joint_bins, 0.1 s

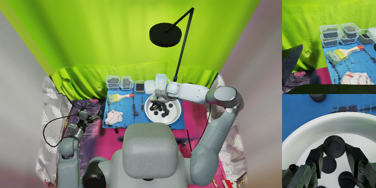R joints 47 58 -107 90 71 -19 -33, 500 -68 60, 4 42 -91, 99 -10 0, 34. L joints 99 -62 -73 -135 -39 34 25, 423 327 248, 93 -26 -26, -27 -96 -1, 101. Camera -104 22 1216, 54 -1 -84, -3 -100 -1

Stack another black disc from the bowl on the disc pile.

131 128 130 131 132 123 129 57 128 128 128 128 128 128 128 255
